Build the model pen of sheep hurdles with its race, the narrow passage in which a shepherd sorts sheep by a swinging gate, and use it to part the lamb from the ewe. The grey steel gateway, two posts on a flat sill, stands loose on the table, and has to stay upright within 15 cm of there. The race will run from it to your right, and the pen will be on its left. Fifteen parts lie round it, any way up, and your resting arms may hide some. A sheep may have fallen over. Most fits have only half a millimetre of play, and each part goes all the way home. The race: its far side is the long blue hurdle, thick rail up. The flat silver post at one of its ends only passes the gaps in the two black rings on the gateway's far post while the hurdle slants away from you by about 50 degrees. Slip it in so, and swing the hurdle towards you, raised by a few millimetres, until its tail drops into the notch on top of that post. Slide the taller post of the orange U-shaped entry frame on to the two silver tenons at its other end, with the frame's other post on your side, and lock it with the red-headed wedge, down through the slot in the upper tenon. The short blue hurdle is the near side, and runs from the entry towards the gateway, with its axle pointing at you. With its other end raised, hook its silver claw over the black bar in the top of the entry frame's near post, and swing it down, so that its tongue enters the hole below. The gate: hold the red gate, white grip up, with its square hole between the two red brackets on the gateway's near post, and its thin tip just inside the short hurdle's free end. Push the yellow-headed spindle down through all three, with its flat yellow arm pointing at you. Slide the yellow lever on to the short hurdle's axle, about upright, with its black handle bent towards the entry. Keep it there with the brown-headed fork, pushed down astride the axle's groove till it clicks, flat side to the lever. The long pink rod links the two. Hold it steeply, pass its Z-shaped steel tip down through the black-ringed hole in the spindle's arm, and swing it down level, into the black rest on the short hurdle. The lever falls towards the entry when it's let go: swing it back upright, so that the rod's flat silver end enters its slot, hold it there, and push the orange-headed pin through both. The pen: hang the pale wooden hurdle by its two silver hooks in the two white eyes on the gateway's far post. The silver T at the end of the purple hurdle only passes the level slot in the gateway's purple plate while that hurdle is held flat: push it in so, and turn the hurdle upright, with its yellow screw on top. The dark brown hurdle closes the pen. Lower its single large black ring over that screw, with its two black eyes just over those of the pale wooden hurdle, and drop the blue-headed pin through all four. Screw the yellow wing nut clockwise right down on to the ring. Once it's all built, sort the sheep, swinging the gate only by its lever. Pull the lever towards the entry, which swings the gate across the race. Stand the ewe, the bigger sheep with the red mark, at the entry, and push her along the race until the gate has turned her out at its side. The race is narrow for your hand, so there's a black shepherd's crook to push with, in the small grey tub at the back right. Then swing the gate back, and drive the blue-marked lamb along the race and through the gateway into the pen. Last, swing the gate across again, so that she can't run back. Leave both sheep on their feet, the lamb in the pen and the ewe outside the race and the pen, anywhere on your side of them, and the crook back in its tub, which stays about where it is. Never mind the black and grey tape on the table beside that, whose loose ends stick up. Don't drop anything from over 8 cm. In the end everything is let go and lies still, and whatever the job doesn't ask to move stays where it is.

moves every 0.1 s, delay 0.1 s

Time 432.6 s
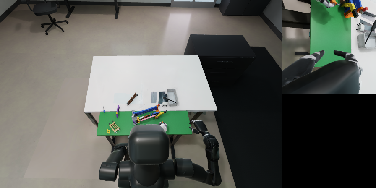C556 R596767357457583537498459591021e619772267 L544793373510540591589456510013e458792314

L490497494498491492493e513517462
L491500494497491493493
L492499494497492493493
L495497497498495495493e510506480
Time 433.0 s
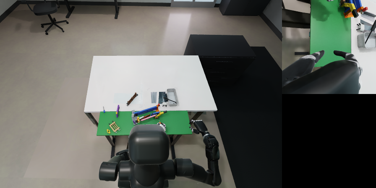C556 R596767357457583537498459591021e619772267 L540792371502541591582447522013e461798303

L498498498499498498493e508504486
hold
hold
hold
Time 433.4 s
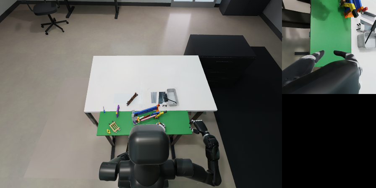C556 R596767357457583537498459591021e619772267 L539791371500543590580445526013e463799299

L501498500
hold
hold
hold
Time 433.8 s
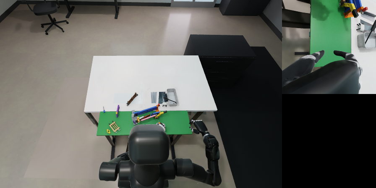C556 R596767357457583537498459591021e619772268 L539791371500543590580445526013e464799298

hold
R495501505498498504500
R491503510496497508500
R485504517494496512500
R482504521494496515500
R478504527492494518500
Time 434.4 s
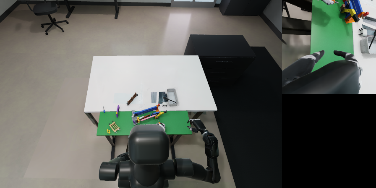C556 R592770361447579529499466594021e619773273 L539791371500543590580445526013e464799298

R475505531491492520500
R472504535491490521500
R470504537491489521500
R468505539490489520500
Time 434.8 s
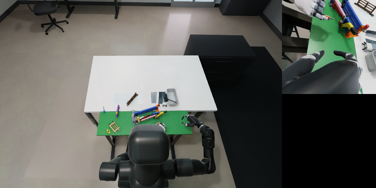C556 R583774371424565511497480598021e616775288 L539791371500543591580445526013e464799298

R467504541490488520500e488493554
R465503541490488518500e487489555
R469505541490489515500
R469502538492489513500
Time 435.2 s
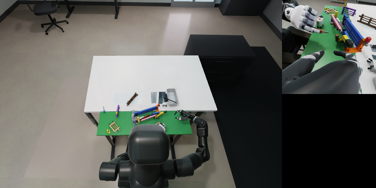C556 R571779384411543489485494599021e610773307 L539791371500543591580445526013e464799298

R467501537492490512500
R470498533494492509500e478480549
R473497530495493507500e480477544
R482502518497497503500
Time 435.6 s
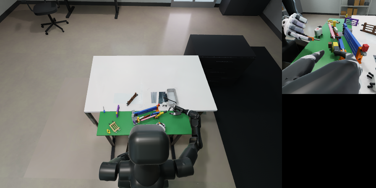C556 R560782395408527473473503596021e601769324 L539791371500543591580445526013e464799298

R486504508
R491503501
R496503499
hold
